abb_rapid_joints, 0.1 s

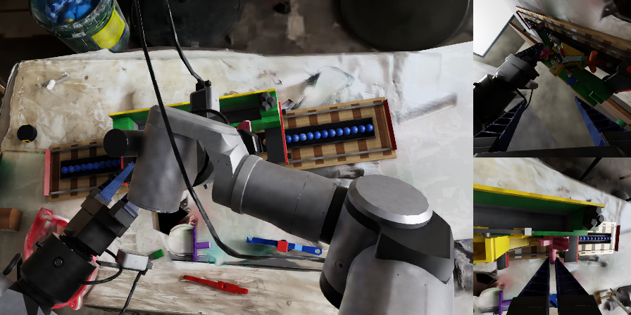R joints -48 -21 61 -91 -22 93 -31, 364 -80 86, 35 -16 -92, 17 -96 23, 12. L joints 22 26 -28 -105 160 16 19, 310 78 170, 80 -57 -21, 28 66 -70, 102. Camera 142 -205 855, 26 17 -95, 3 -99 -17
T_ROB_R: MoveAbsJ [-48.2,-20.8,61.0,-91.1,-21.9,93.0,-31.4], vmax, fine, tool0;
T_ROB_R: g_MoveTo 11.7;
T_ROB_L: MoveAbsJ [21.7,25.5,-27.5,-105.4,160.1,16.0,19.0], vmax, fine, tool0;
T_ROB_L: g_MoveTo 102.4;

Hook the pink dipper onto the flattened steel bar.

T_ROB_R: MoveAbsJ [-48.0,-20.6,61.0,-90.8,-21.8,92.7,-31.2], vmax, fine, tool0;
T_ROB_R: g_MoveTo 0.0;
T_ROB_L: g_MoveTo 103.4;
